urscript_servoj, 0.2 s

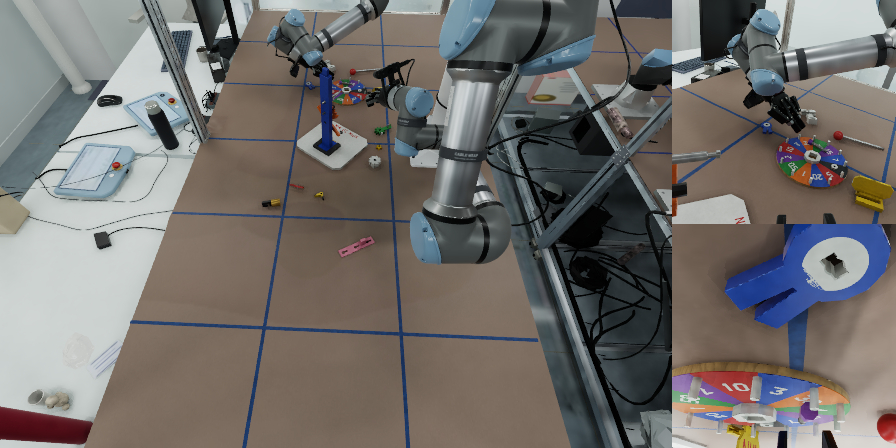R joints 54 -46 54 -144 147 -12, 466 -409 55, -82 4 -58, -3 -100 -3, 27. L joints -11 -104 -116 -155 -78 -24, 288 30 267, 35 -81 -46, -86 -47 17, 28. Camera 383 1114 1006, 2 -57 -82, -100 -4 0
servoj([0.9402, -0.8002, 0.9428, -2.5120, 2.5632, -0.2137]) # right
rq_move(175) # right
servoj([-0.1841, -1.8214, -2.0279, -2.7070, -1.3594, -0.4240]) # left
rq_move(173) # left

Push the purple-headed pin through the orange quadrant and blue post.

servoj([0.9425, -0.7949, 0.9129, -2.5217, 2.5589, -0.1986]) # right
rq_move(176) # right
rq_move(174) # left
